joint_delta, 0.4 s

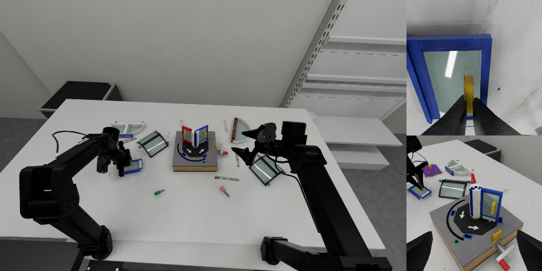R joints 2 76 74 -40 -51 -31, 326 -177 253, 50 77 -39, 84 -55 -1, 87. L joints 6 96 66 -47 13 -98, 344 302 28, 22 -21 -95, 95 27 16, 8. Camera -59 -33 739, 64 -1 -77, 2 -100 3

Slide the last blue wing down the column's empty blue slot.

R500500500500500500501 L502489550432500502492
